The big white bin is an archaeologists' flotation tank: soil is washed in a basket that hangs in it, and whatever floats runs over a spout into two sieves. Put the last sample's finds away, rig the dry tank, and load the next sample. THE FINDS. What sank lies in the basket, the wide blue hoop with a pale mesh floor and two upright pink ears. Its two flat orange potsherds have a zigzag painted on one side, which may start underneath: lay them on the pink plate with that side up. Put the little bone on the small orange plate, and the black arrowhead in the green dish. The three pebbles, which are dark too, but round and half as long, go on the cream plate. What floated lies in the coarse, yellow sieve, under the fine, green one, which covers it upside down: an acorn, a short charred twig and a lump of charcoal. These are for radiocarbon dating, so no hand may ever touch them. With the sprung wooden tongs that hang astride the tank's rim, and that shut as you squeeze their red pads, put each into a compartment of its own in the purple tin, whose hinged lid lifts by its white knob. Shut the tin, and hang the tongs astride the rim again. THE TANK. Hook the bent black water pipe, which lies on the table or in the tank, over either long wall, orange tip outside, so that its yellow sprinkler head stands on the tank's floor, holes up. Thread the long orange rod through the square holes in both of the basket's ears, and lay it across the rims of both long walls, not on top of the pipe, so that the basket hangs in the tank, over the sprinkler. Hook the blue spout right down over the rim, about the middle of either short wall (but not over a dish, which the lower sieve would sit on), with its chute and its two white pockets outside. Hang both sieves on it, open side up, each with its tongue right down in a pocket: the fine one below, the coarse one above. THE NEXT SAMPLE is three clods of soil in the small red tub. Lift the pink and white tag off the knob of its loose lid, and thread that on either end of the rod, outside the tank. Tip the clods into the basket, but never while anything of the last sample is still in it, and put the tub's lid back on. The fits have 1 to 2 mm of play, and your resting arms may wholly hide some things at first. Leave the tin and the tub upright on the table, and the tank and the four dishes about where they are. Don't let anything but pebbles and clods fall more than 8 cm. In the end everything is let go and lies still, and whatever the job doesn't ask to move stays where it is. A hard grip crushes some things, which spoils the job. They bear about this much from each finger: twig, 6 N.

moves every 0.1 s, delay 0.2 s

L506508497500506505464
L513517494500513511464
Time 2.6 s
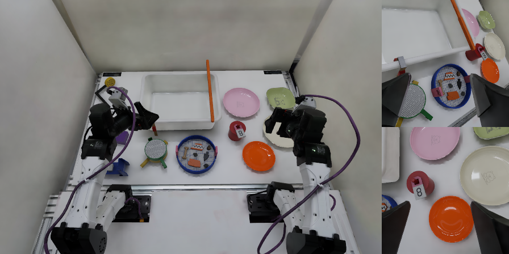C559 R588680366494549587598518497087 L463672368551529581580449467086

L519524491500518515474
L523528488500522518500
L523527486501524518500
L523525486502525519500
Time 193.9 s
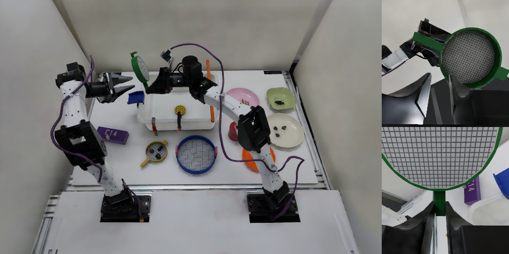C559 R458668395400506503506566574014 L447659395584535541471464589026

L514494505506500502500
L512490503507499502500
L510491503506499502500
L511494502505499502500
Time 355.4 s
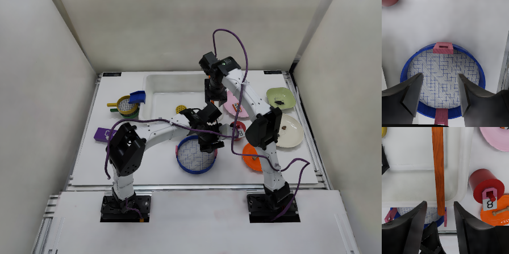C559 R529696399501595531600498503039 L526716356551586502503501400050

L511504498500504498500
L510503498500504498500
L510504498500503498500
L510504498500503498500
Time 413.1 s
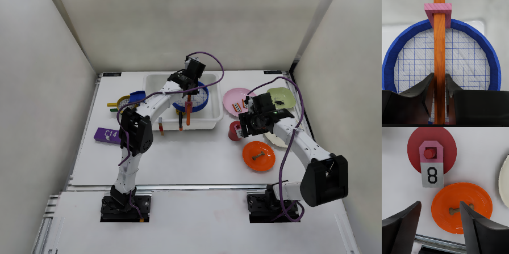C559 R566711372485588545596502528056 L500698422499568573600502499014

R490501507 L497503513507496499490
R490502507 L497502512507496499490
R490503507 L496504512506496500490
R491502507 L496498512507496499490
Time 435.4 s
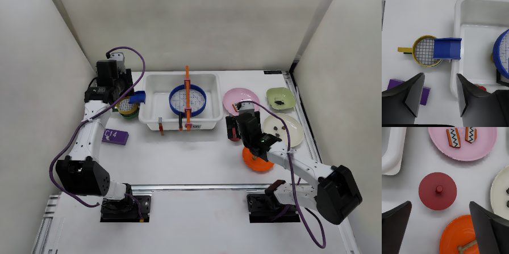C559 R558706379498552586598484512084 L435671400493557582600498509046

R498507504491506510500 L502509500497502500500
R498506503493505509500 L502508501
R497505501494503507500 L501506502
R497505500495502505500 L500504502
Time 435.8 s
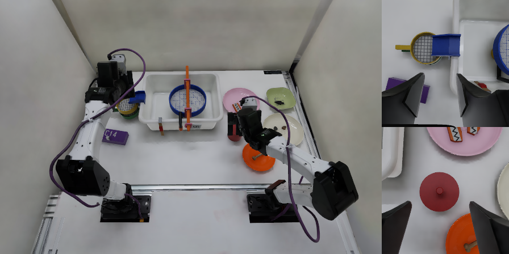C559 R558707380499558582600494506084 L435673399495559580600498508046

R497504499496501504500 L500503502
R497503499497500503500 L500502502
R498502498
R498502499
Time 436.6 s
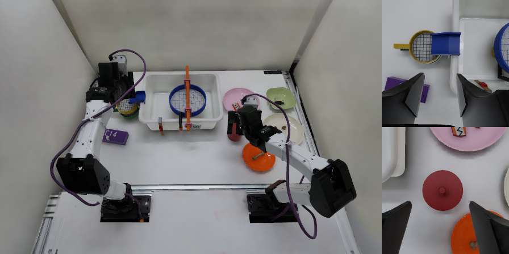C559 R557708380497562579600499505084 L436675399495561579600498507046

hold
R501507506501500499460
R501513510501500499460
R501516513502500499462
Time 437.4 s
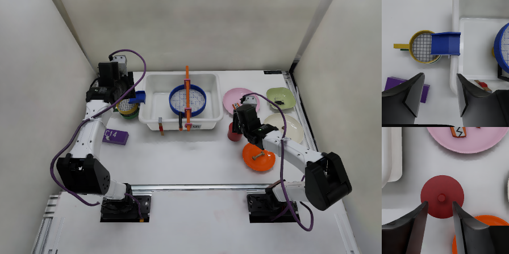C559 R557712384498562578600500503035 L436675399495561579600498507046

R502515504
R502516503
R502516502
R502513500500498498500
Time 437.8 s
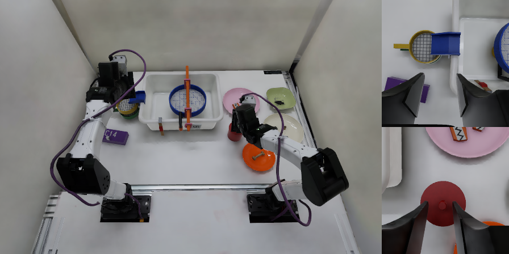C559 R557714386498561579600500502035 L436675399495561579600498507046

R503511498
R503509497
R503509496
R503509496500498498500
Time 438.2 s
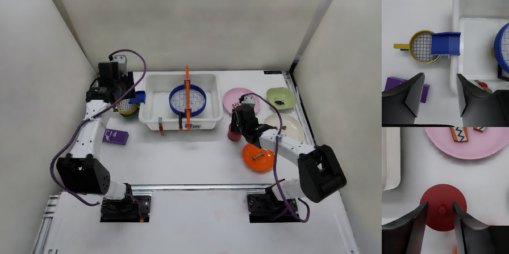C559 R557715388498561579600500503035 L436675399495561579600498507046

R503509496500498498500
R502508496
R501503498
hold
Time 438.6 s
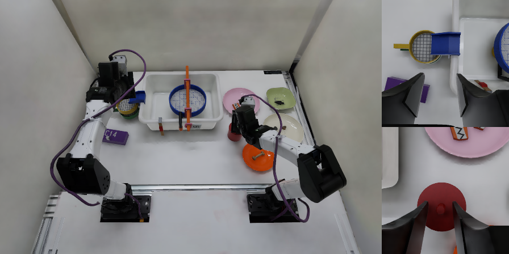C559 R558717387498562579600499504035 L436675399495561579600498507046

hold
hold
hold
hold
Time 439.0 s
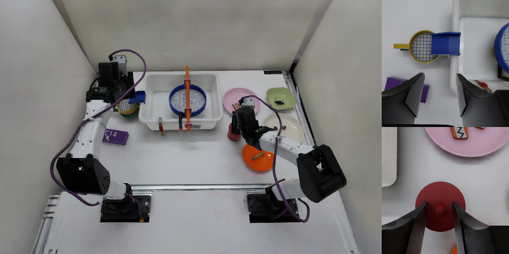C559 R558718387498561579600498504035 L436675399495561579600498507046

hold
R500499500500500500466
R500499500500500500466
R500499500500500500479
R500499500500500500489
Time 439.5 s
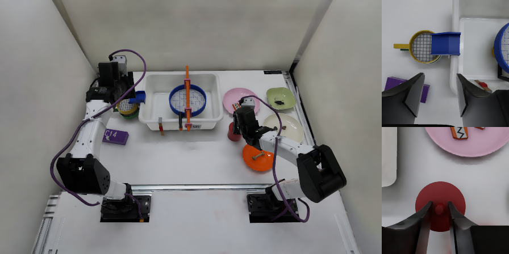C559 R558718387497561579600498504017 L436675399495561579600498507046

R500499500500500500489
R500500499500500500489
R500496499
R500493499
R500489499
R500486500501501499490
R499484501
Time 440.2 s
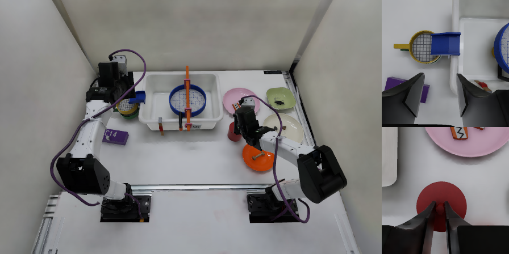C559 R558717386497561579600498504012 L436675399495561579600498507046

R498481503
R495478500502499500490
R493476497503498500490
R487475485503493500490
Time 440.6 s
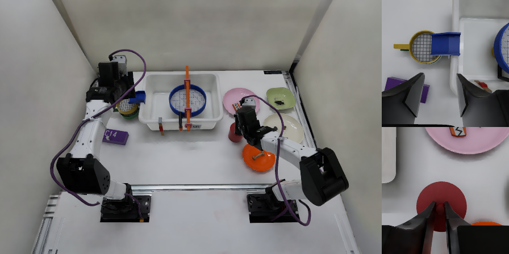C559 R559716385498562578600498504012 L436675399495561579600498507046

R482475476503488499490
R477478468503485499490
R474486463502483499490
R475497460499483498490
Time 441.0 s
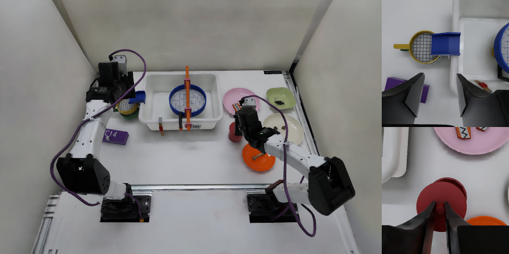C559 R555709381492559580599499511012 L436675399495561579600498507046

R471509462497482497490
R467513466498482498490
R469514474498485498490
R466516480499486499490
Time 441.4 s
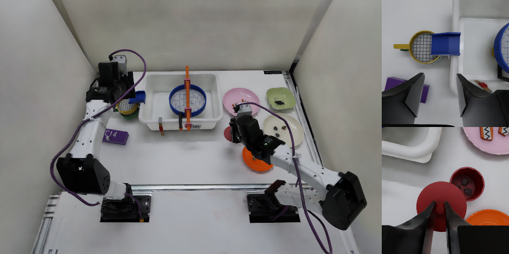C559 R547705370477556580596499528012 L436675399495561579600498507046

R462515488500487500490
R457518491501486501490
R455523493500486500490
R455524495500486501490
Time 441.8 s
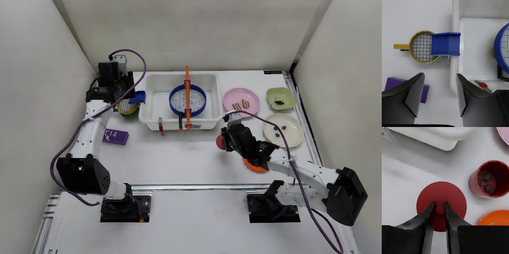C559 R538710363467558574591498542012 L436675399495561579600498507046

R461517498501488502490
R464516499501489503490
R466515498502489503490
R472510498502491502490
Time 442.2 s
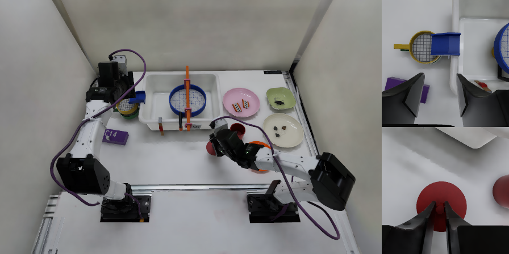C559 R527719360460561568585497553012 L436675399495561579600498507046

R474513497501491501490
R477512497501492502490
R479510498501493502490
R482512497501494501490
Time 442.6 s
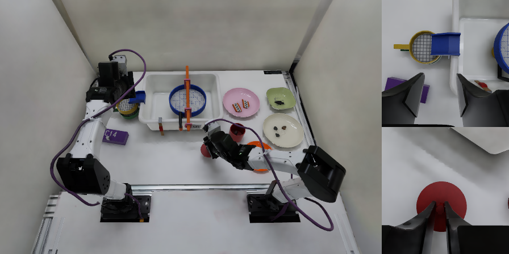C559 R521723360455561565581497559012 L436675399495561579600498507046

R485511497501495501490
R488509497501496501490
R491510497500497501490
R492509498
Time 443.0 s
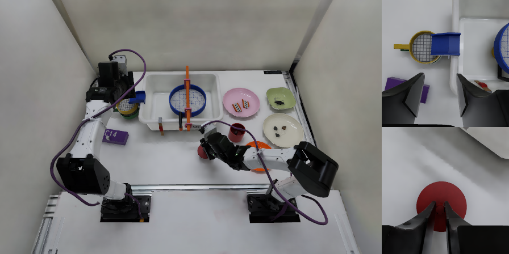C559 R518726360452561563578497562012 L436675399495561579600498507046

R492510498
R493512498
R494512497
R493510498
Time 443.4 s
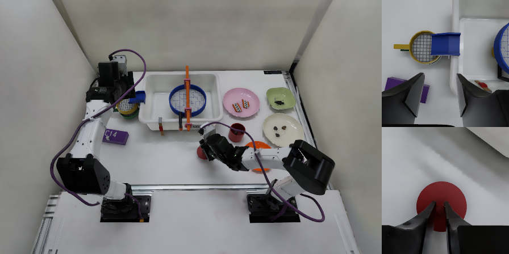C559 R518729359452561562578497563012 L436675399495561579600498507046

R493507498
R493503498
R493502498
R494502498
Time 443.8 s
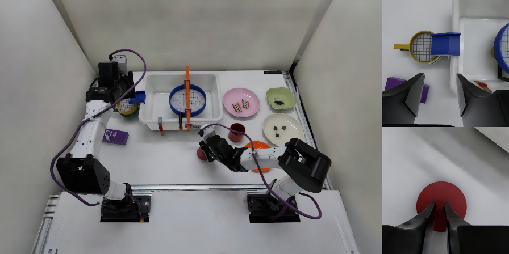C559 R518731359452561562578497563012 L436675399495561579600498507046

R494502497
R495503497
R497502498
R499501499
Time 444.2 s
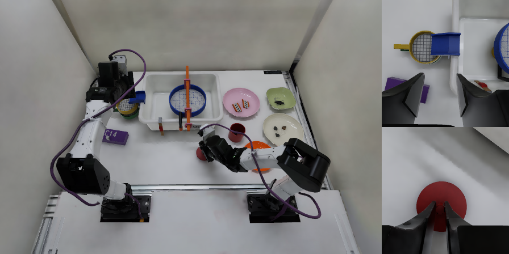C559 R517731359450561562577498564012 L436675399495561579600498507046

hold
hold
R500500500500500500540
R500500500500500500540
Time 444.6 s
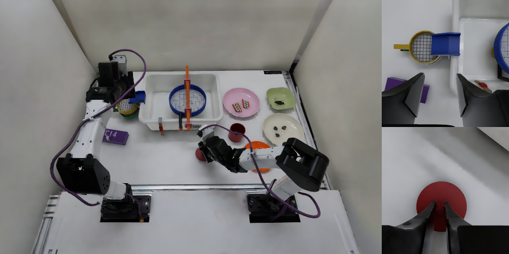C559 R516732359450560562577498564012 L436675399495561579600498507046

R500500500500500500540
R501501500500500500538
R501501500500500500534
R501501500500500500522
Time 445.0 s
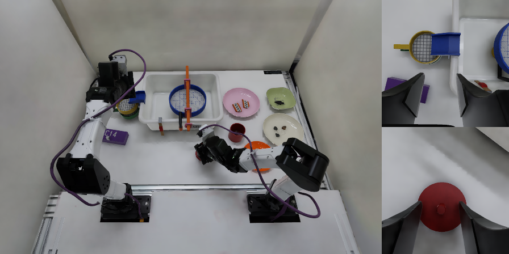C559 R516732359449560562577498564059 L436675399495561579600498507046

hold
hold
hold
hold
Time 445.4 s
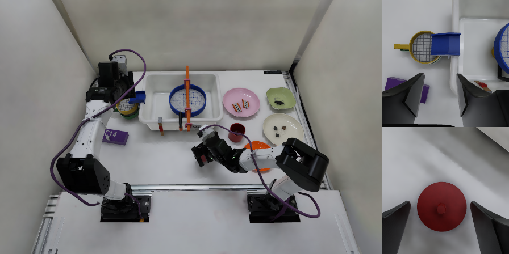C559 R516732359449560562577498564086 L436675399495561579600498507046

R503495499
R505490497
R508484495500501499500
R510479493499502499500
R516476486501507498500
R521476479502511498500
R532473477506518498500
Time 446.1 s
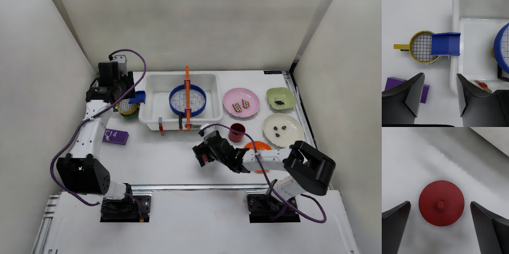C559 R517728358449559562577498564087 L436675399495561579600498507046

R546474481508524499500
R558479492509529499500
R563484501510531499500
R551491506508525497500
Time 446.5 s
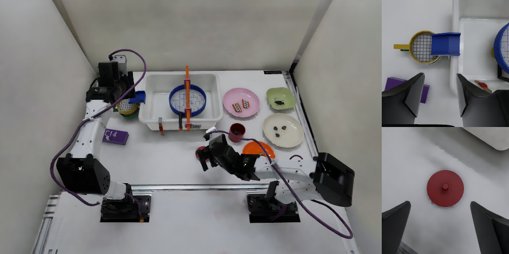C559 R522717350453553570582497557087 L436675399495561579600498507046

R549496513508525497500
R549497519509525498500
R543498518508521498500
R542497526509523500500
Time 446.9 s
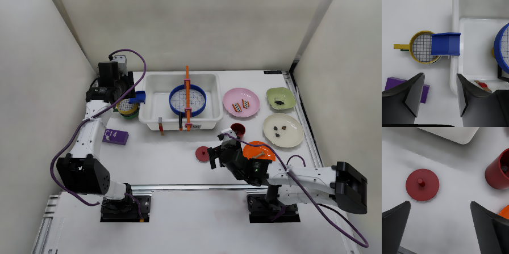C559 R534713351467546583592495539087 L436675399495561579600498507046

R538495533511524501500
R537498538512527502500
R533498537512525501500
R523494529511519502500
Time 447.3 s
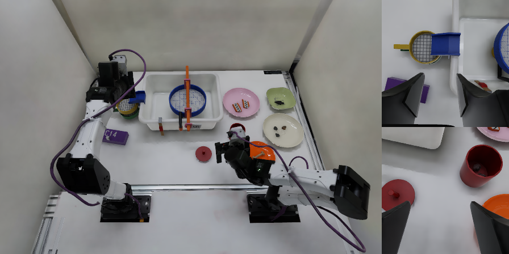C559 R544714358484540590598493520087 L436675399495561579600498507046

R519492525511518502500
R517490523511517503500
R517494521510518502500
R515494516508515501500
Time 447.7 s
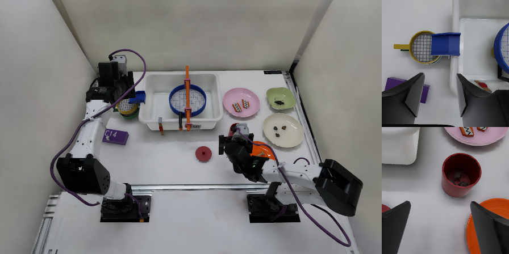C559 R550716366500533594600492503087 L436675399495561579600498507046

R514493514509514502500
R513492512509514503500
R514494512509515503500
R514497511508516502500
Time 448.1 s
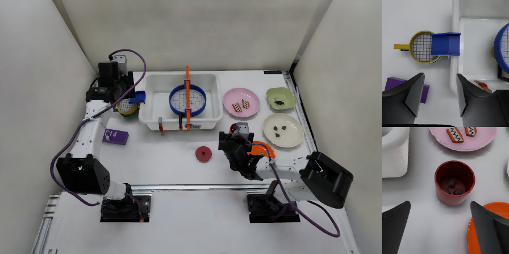C559 R552717371509528596599493493087 L436675399495561579600498507046

R513495509507514502500
R512495508509516503500
R511494508512518505500
R509493507511516504500
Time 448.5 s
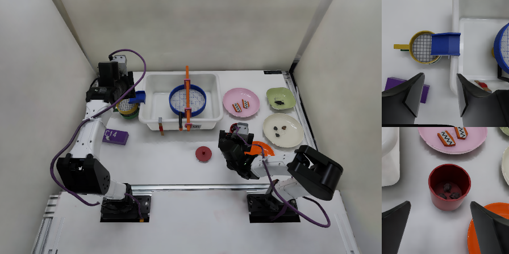C559 R554718373517524596598493484087 L436675399495561579600498507046

R508491506509513504500
R504486505508509505500
R502486504506507505500
R502489504504505503500
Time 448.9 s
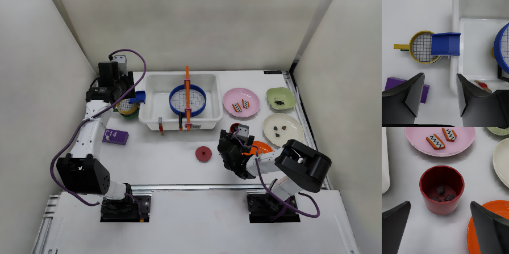C559 R556720374527519595596494474087 L436675400495561579600498507046

R501490503504505502500
R501492503503504502500
R501494502502503501500
R501497501
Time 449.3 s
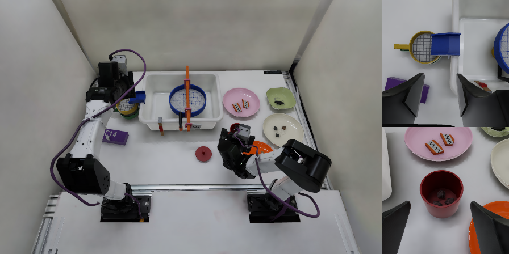C559 R556718375529516594596498470087 L436675400495561579600498507046

hold
hold
hold
hold
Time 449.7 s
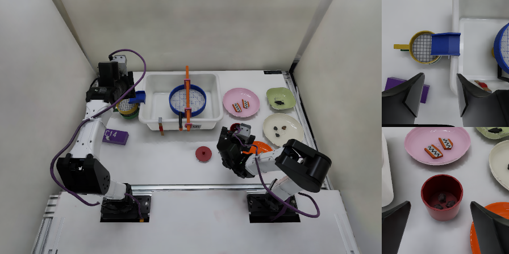C559 R556716375531515594595500468087 L436675400495561579600498507046

hold
hold
hold
hold
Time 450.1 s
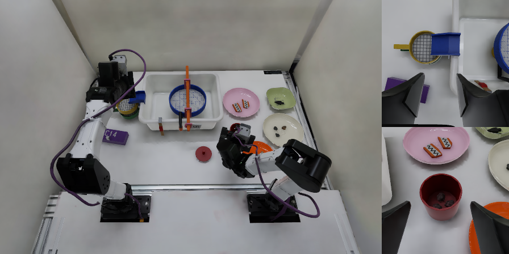C559 R557717375532515594595499468087 L436675400495561579600498507046

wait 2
R501506505
R503511510
R503517515
R504522517
R502521515499497501500
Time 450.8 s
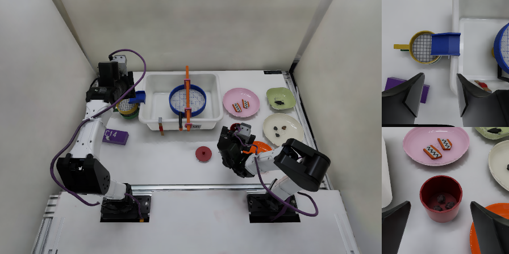C559 R557717376533515593594499467087 L436675400495561579600498507046

R500517513500496502500
R499513511500496502500
R499512509500496501500
R499511507500496501500
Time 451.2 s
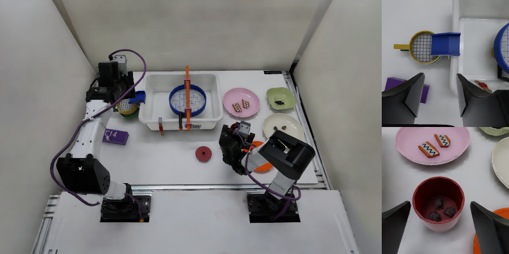C559 R559723381534516593594499466087 L436675400495561579600498507046

R499510506500497501500
R499510506500497501500
R500511506500497500500
R499508505500497500500
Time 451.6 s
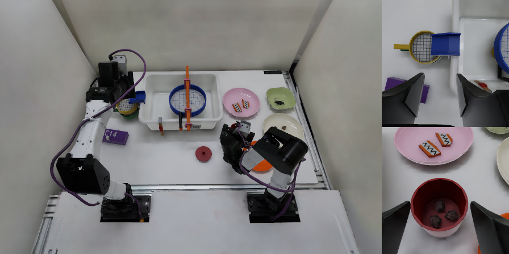C559 R559725384533516593594500467087 L436675400495561579600498507046

R498506504500497500500
R497504503500497501500
R498504502
R498504501
